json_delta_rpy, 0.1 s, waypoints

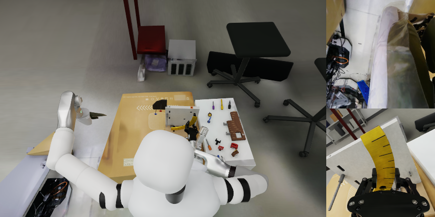R 462 -151 154, 99 -4 -12, -10 -88 -47, 30. L 485 525 150, 2 8 -100, 20 -98 -7, 70. Camera -160 33 1250, 56 -1 -83, -4 -100 -1

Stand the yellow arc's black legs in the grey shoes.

{"right": {"position": {"x": 26.2, "y": 8.2, "z": -23.1}, "rotation": {"roll": -0.6, "pitch": -9.3, "yaw": 0.2}, "grip": 0.00}}
